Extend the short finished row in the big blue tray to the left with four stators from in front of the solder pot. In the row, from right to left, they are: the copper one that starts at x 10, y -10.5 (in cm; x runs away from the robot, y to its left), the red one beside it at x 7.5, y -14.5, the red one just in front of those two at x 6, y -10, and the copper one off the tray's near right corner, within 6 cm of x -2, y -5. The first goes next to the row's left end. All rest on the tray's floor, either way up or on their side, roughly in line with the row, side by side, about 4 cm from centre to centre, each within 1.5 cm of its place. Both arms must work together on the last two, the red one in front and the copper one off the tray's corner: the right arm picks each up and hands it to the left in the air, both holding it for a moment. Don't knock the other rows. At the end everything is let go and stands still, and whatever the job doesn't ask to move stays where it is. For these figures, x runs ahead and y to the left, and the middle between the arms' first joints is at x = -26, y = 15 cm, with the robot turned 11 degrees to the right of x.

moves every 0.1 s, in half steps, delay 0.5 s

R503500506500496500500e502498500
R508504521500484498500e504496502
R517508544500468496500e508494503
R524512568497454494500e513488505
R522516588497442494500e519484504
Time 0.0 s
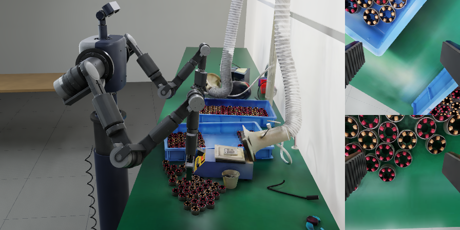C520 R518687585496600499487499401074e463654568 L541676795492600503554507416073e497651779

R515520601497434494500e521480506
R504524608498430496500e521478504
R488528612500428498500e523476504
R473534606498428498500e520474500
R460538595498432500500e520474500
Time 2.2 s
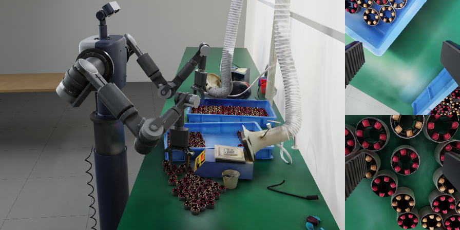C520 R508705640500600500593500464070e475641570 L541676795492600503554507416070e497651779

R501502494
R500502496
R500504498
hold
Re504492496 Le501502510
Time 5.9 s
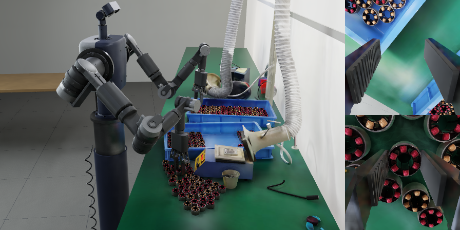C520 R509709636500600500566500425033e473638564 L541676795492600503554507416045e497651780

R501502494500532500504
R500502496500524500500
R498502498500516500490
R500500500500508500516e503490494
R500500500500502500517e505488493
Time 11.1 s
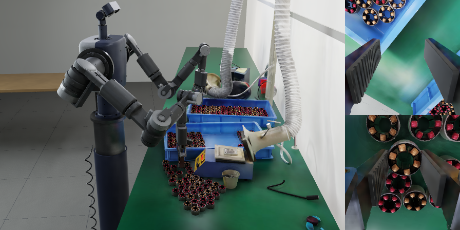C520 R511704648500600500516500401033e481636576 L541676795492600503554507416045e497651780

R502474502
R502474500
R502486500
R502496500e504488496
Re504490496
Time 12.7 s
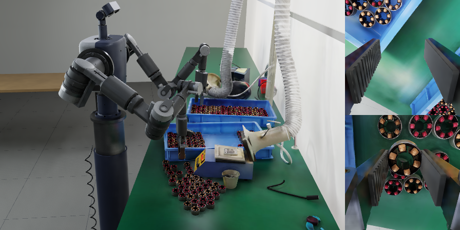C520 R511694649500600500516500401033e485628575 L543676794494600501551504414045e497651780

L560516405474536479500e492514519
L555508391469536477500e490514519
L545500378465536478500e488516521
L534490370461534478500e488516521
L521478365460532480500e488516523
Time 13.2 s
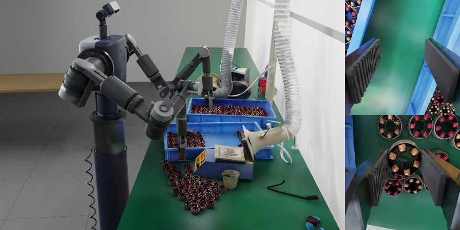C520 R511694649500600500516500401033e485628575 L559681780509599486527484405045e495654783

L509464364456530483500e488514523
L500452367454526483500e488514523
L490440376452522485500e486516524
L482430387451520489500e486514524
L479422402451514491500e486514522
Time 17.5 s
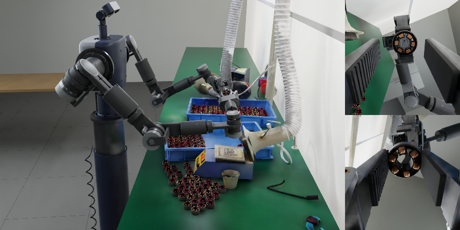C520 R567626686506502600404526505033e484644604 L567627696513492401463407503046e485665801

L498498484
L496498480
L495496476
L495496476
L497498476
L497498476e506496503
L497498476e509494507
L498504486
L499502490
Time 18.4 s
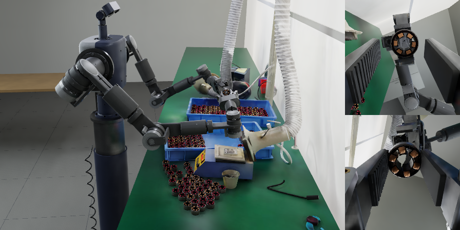C520 R567625686506502600404526505033e484644604 L567627692513492401463407503046e485665800

L499500490
L499498494500500500480
L500500498500500500480
L500500500500500500487
L500500500500500500494
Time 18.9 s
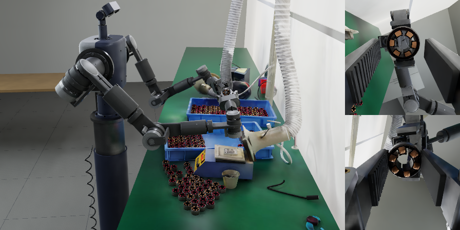C520 R567625686506502600404526505033e484644604 L566626687513492401463407503046e485665799

L500500500500500500494
L500500500500500500494
L500500498500500500504
hold
R500500500500500500517
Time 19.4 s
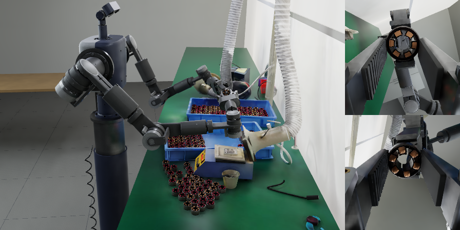C520 R567625686506502600404526505033e484644604 L566626686513492401463407503033e486665799

R500500500500500500517
R500500500500500500513
hold
hold
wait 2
R499494494 L501496506
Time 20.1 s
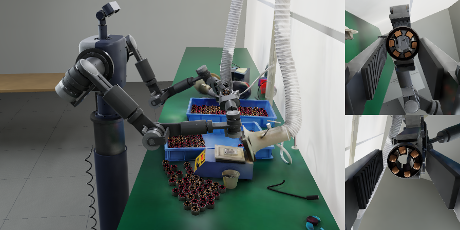C520 R567625686506502600404526505046e484644604 L566626686513492401463407503033e486665799

R501490488 L501490512
R500488486 L502488516e509494523
R500486484 L502486516e509494525
R500484482 L502488518
R500484482 L500486518
R500486482 L500486518
R500486482 L502486518
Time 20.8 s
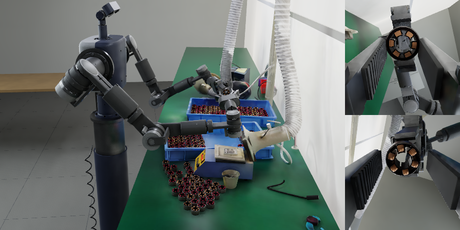C520 R566625686505501600403525505047e484644604 L566625687513492401464407503033e486665799

R501492488 L501492512
R502496496 L500498504
hold
hold
hold
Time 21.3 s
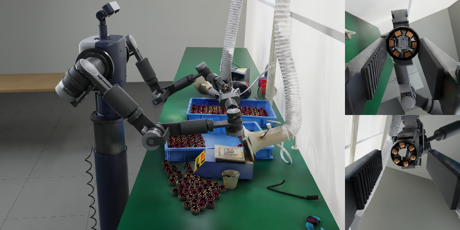C520 R566621682505501600403525505047e484643602 L566622691512492401464407503033e487663804

hold
R492508503495498494500e498502496
R473532511480494484500e496502486
R445564516463486470500e495502472
R421598513447476456500e494498460
R403630499434466447500e492496449
R395654475425456442500e489492441
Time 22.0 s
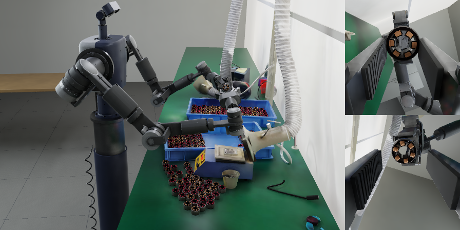C520 R566620681505502600404526505047e485643600 L566621692513492401463407503033e488663804

R389668444421448440500e487490433
R390668411421440442500e484488427
R395660385422436448500e482486428
R403640368427434456500e480484430
R412614361434436465500e479482434
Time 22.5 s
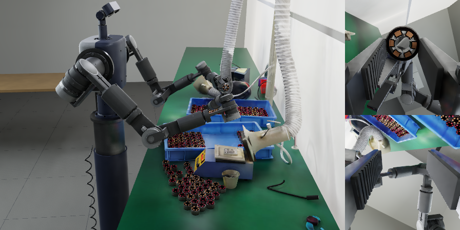C520 R547644683493545589422554467047e483643592 L566621692513492401463407503033e488663804

R425586365443442474500e479482440
R439562386454450481500e480484450
R454540412466462488500e484488462
R472522447481478494500e489494475
R490508479494492497500e495498489
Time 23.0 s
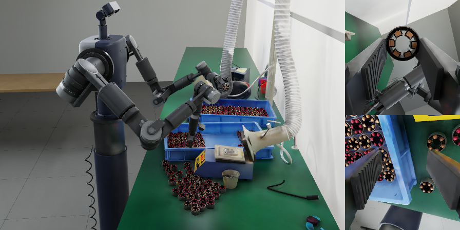C520 R520684657492594533486532406047e478640575 L566621692513492401463407503033e488663804

R498502496
hold
hold
hold
L501514490504502500500e508494495
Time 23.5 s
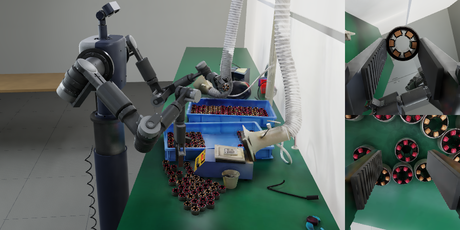C520 R508697635499600501522501402047e475637565 L566621692513492401463407503033e488663804

L502552464518506500500e523484487
L503604437538512498500e542466475
L502650423556516494500e558450463
L505682433570518492500e568434456
L508702467583520489500e571420450
L524700515593518484500e571410446
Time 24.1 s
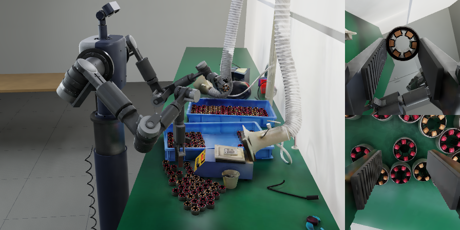C520 R508697634500600501522501403047e475637565 L566624691512495401463407500033e489662804

L546676569596514479500e564404445
L567634615594510476500e555404448
L584582640588506474500e543408453
L586536641576502476500e534418458
L571502619556500482500e523436467
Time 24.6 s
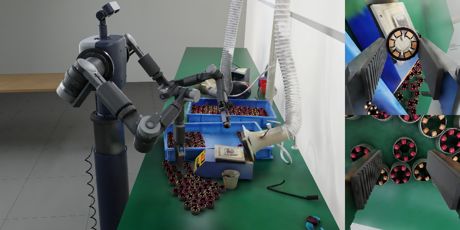C520 R508697634500600501522501403047e475637565 L568671679500554416455425452033e503647794

L544490574533498488500e512462481
L519492526513500495500e505484491
L504498504
hold
hold
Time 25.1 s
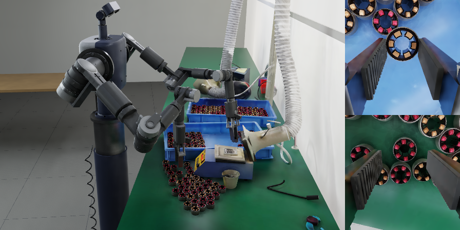C520 R508697634500600501522501403047e475637565 L586698711512597478442489419033e515626783

hold
R502520500e494508501
R504556500e482522498
R500566496e480526498
R494538497e488514499
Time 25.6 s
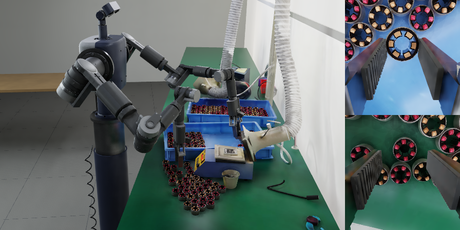C520 R508697634500600501522501403047e474637565 L590697717516598489442500418033e516622781

R496510498
hold
hold
hold
R498504500 L498508500
R496510500 L496516502
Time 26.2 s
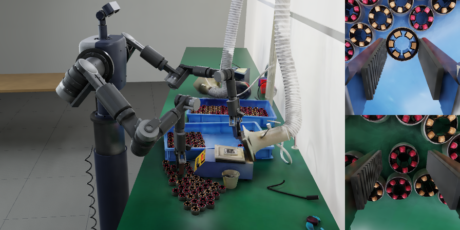C520 R509706634501600501523501403047e472640564 L590697717516598489442500418033e516622781

R498516500 L494522503
R498518500 L494524503
R498516498e503490494 L498526502
R498512500e505486493 L500526502
R502504496498500500479 L502524500
R502500498500500500479 L504524498
R500500500500500500486 L506520497
R500500500500500500493 L508516499e503488494
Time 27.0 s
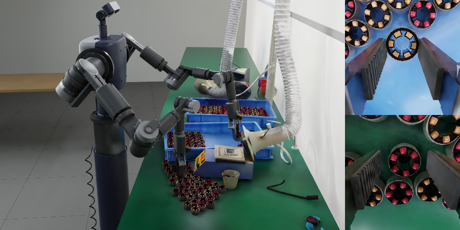C520 R508709634501600501523501403047e471641564 L590701717516598489442500418033e516624781

R500500502500500500493 L508512499e504488498
R500500500500500500493e507484493 L508506501
R500494500e511478493 L504502502500500500514
R502490498 L500502500500500500506
R502484500
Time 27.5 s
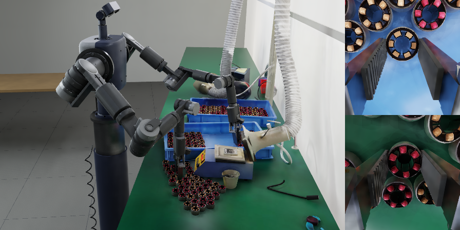C520 R508711634500600501523500403033e471640563 L591707717516598489442500418033e515624779

R500478500
R500486500
R502484502 L500492500
R500480502e515472494 L500486500
R502476502e515466492 L500478500
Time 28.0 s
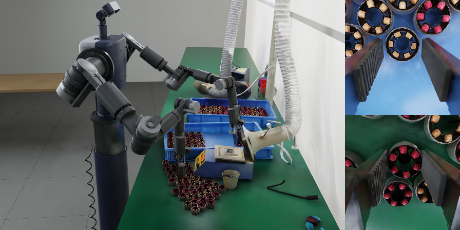C520 R508709634500600501523500403033e472637562 L592708717516598489442500418040e516623778

R504474496 L500474500
R502474500 L502474500
R500476502 L502472500
R502476502 L502472500500500500508
R502476500e513470495 L502472500500500500508
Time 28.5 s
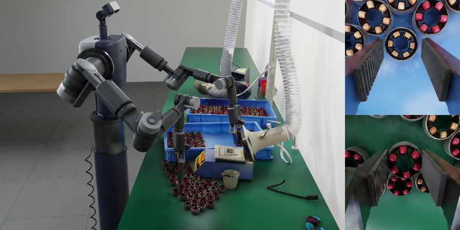C520 R508705634500600501523501403033e474634562 L591707717516598489442500419040e516622778

R502484500e510476495 L502484500498498500506
R502494498 L502494500
hold
hold
hold
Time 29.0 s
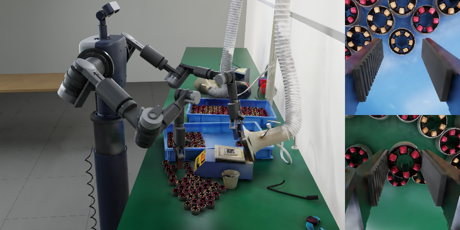C520 R508698634500600501523501403033e476630561 L591700717516598489442501419042e517620779

L490502485494500503500e498508502
L464506444477500511500e493526511
L432500397454498519500e485550524
L411474365433494527500e474574537
L406432361417490533500e463590544
L420382380409486532500e451598550
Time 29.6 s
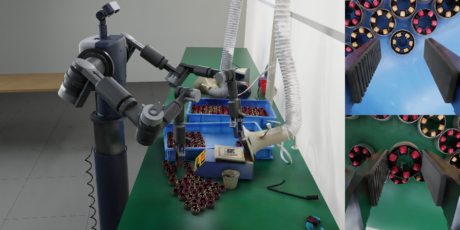C520 R508697634500600501523501403033e477628560 L592698717516598488442499418045e517621780

L443338420407482530500e441600553
L467312473408480526500e433596552
L487304528416478521500e429588550
L499316566427480516500e431576546
L501346586441482509500e438560539
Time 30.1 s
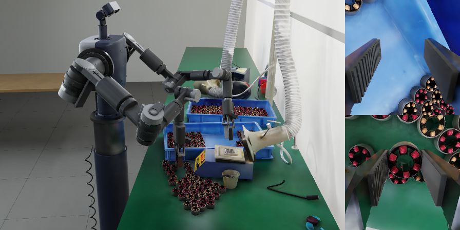C520 R508697634500600501523500403033e477627560 L572687686497578437452444433045e511635787

L501388582456484505500e447546530
L500438554476490503500e466528518
L498478522492498501500e489510505
L498496504
hold
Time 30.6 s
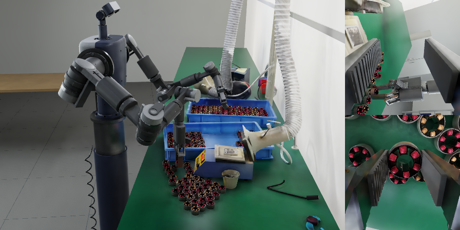C520 R508697634500600501523500403033e477627560 L566637686502511401474404488045e495656799

hold
hold
R505496510502504502490e503502506
R518486536512516503490e506508515
R536472573525530507504e509518529
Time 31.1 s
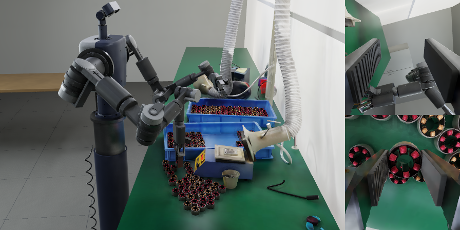C520 R508697634500600501523500403033e478628561 L566625695508496400476403502045e489662803

R554452605536542514500e515526547
R567430632547554521500e519530560
R576408645557560528490e518534568
R586386645564564537490e516536575
R593368635569566547504e515536581
R599354616572564554500e511534585
R600352590575558560500e507532584
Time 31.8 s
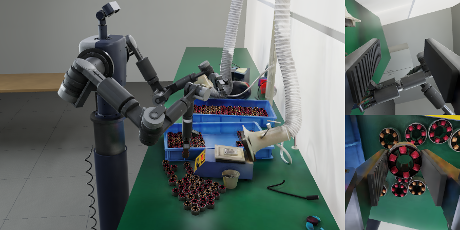C520 R518689650496598521496521402033e480631567 L566625695508496400476403502045e489662803

R601358559575552562500e505528578
R598374530571544563500e502524572
R587396509565534559500e501518564
R574420494554524550500e500512552
R555446488540518538500e498508538
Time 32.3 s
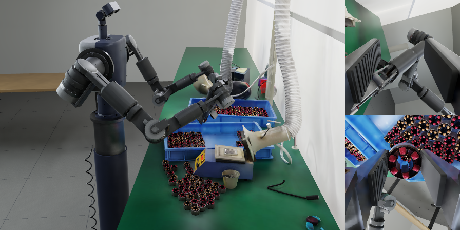C520 R542655683492563577431552450033e484639586 L566625695508496400476403502045e489662803

R533470490524510521500e496508523
R512492497511504509500e499504510
hold
hold
hold
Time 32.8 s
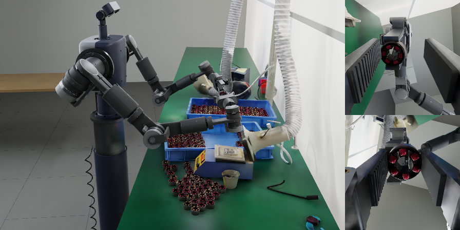C520 R564628687503509600402520501033e484643602 L566625695508496400476403502045e489662803

hold
L501502492
L502502486
R500500500500500500490 L502502480
R500500500500500500504 L504500477
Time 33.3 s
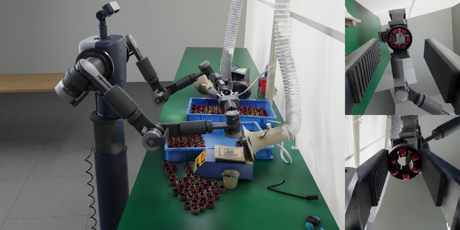C520 R567626686506502600401512506033e484645604 L566625695508496400476403502045e489662803

L502500478
L500500478
R500500500500500500490 L498500478
R500500500500500500504 L497498476
L498498480e505498506
L498498486e505498511
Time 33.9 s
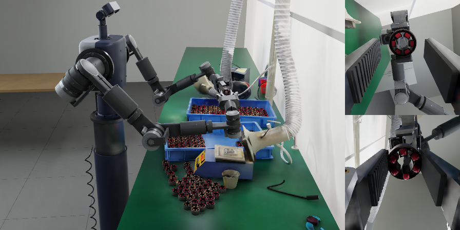C520 R567626686506501600401512506033e484645604 L567626692508496400477403502045e489662800

L500502496500500500481
L500500498500500500481
L500500500500500500487
R500500500500498500490 L500500500500500500493
L500500500500500500493
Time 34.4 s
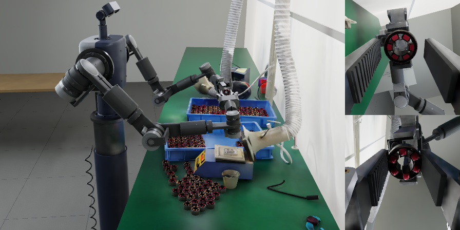C520 R567626686506501600401512506033e484645604 L566625686508495400476403503045e490661798

R500500500500500500504 L500500500500500500493
hold
hold
R500500500500500500516
R500500500500500500516
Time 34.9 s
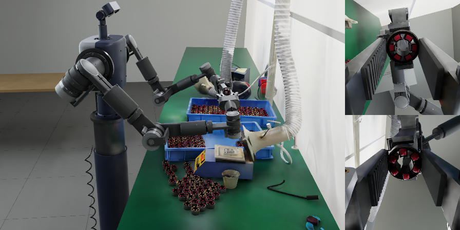C520 R567626686506501600401512506033e484645604 L567626686508495400477403503033e490661799

R500500500500500500513
hold
hold
hold
hold
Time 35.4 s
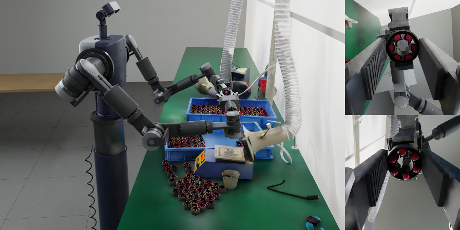C520 R567626686506501600401512506040e484645604 L567626686508495400477403503033e490661799

R499494494 L500496504
R499490488 L501490512
R498486484 L502486516
R500484482 L502484518
R500484480 L500484520
R500484480 L502484520
R500484480 L502484520
R500484480 L502484520
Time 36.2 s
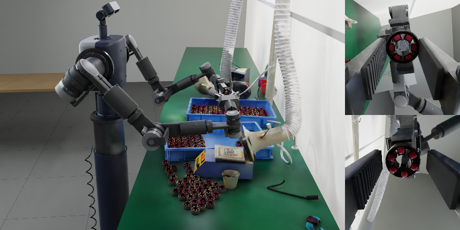C520 R566625686506501600401512505047e484644604 L566625687508495400477403503033e491661800

R501490488 L501490512
R502496496 L502496504
hold
hold
hold
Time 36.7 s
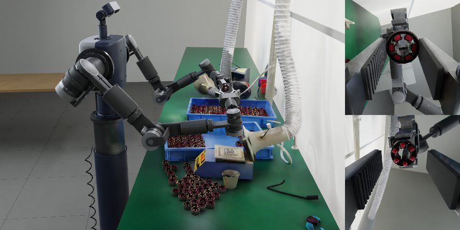C520 R566621681506501600401512505047e484643601 L566621691508496400477403503033e492660803

hold
R491508507493498495500e500500498
R466532522480490484500e499500492
R435566535463480470500e496500484
R408600538447470456500e495500476
R386630529436460445500e493500469
R374654506429450439500e490500463
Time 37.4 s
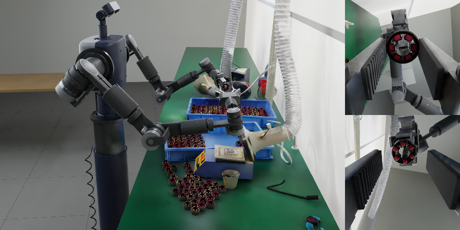C520 R566620680506501600401512505047e484643600 L567620692508496400477403503033e492659803

R371668476427440438500e489498457
R375670443425432438500e489496455
R384660412427428442500e489494453
R396638395432426449500e487494451
R411614385439430458500e489492455
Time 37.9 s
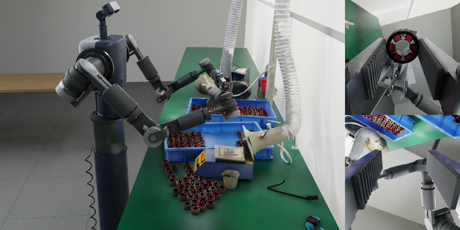C520 R544644688489545589415543468047e483643595 L567620692508495400476403503033e492659803

R430586389448436465500e489492459
R445562401457446475500e490492465
R460540426468458483500e493492475
R477520456483476490500e496496484
R490506483494492497500e497498492
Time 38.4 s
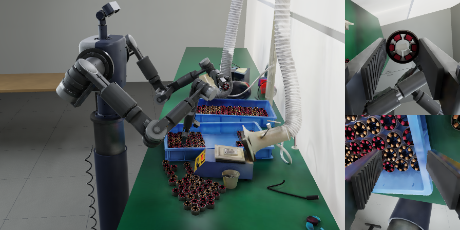C520 R514685668488594532482530406047e481642584 L567620692508495400476403503033e492659803

R498502496
hold
hold
hold
L499514492504500500490e502498498
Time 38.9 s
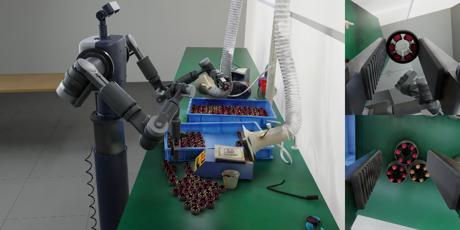C520 R503697650500600501522501402047e479640577 L567620692508495400476403503033e492659803

L499556470520504496490e515486492
L501610450539510492504e534470484
L500656444557516486500e550452476
L501688458570520482500e557440470
L509708493582522477490e561428465
L525706542590524474490e560420463
L544682594594522474504e556416462
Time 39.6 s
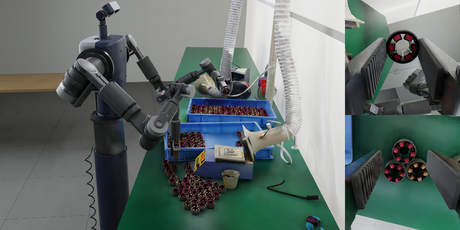C520 R503697649500600501522501402047e479640577 L567629689506506400475404493033e494657802

L563640634591518472500e548416463
L573592655586516473500e541422467
L575548653574512476490e531430470
L564512626556508482490e522446478
L541498578535504490504e512466485
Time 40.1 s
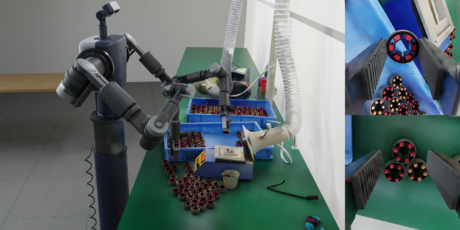C520 R503697649500600501522501402047e479640577 L571681690497571429452437439033e508641795

L517496528513500495500e505484493
L502498502
L498500500500500500490
hold
L500500500500500500504
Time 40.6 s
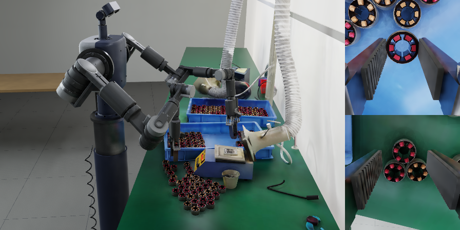C520 R503697649500600501522501402047e479640577 L587700726510599487437496422033e516625788

R502520500e494508497
R504556500e481522492
R502564498e477524492 L500500500500500500490
R494538497e485516494
R496510498 L500500500500500500504
